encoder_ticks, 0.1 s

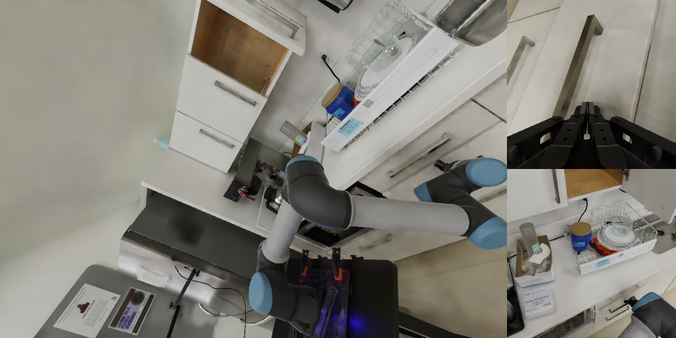R joints -240 -15 81 -135 -38 -205, 593 -362 -238, 57 58 -57, 40 41 82, 1. Camera -5 -777 551, 49 86 -16, 30 -34 -89
-679,1880,2967,507,1616,-286,1

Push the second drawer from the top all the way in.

-672,1882,2962,504,1620,-279,0
